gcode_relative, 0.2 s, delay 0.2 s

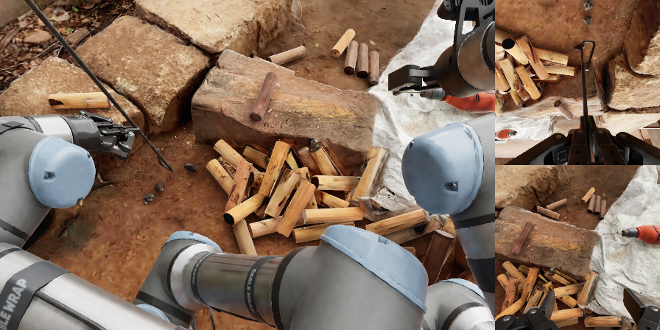R 377 -271 422, 47 0 -88, -1 -100 -1, 87. L 366 251 310, 56 -42 -71, 62 78 3, 7. Camera -35 36 903, 48 -1 -88, -1 -100 1

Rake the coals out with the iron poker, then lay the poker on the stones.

T1 G91 G1 X0.0 Y0.0 Z0.0 A0.0 B0.0 C0.0 S87.4
T2 G91 G1 X3.7 Y-5.8 Z-9.8 A0.2 B0.1 C-1.2 S0.0
